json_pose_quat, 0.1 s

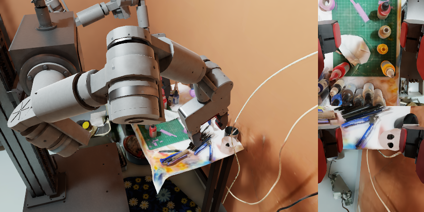R 539 -250 167, 33 30 -90, 91 15 39, 106. L 383 41 182, 3 -34 -94, -100 -5 -2, 106. Camera 139 -895 884, 22 75 -62, 96 -27 0
{"right": {"position": [0.539, -0.250, 0.167], "rotation": [0.036, 0.611, 0.758, 0.225], "gripper": 0.106}, "left": {"position": [0.383, 0.041, 0.182], "rotation": [0.112, 0.714, -0.679, 0.130], "gripper": 0.106}}

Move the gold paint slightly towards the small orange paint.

{"done": true}
